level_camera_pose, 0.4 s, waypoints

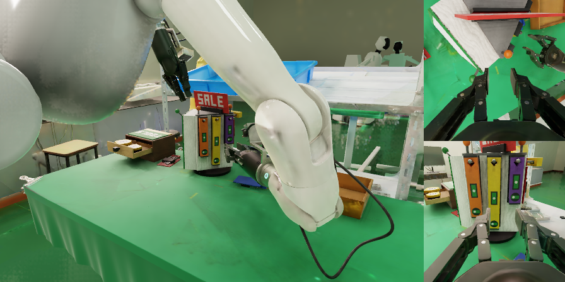R 66 279 885, -31 1 95, 95 -1 31, 37. L -92 132 1005, 41 88 -24, 62 -47 -63, 33. Camera 422, 0 28 96, 100 0 0
R516570471469501595595499531037 L477533501541588476562453437033

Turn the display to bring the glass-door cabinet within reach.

R516570471469501595595499531038 L482532500538591481565459436034
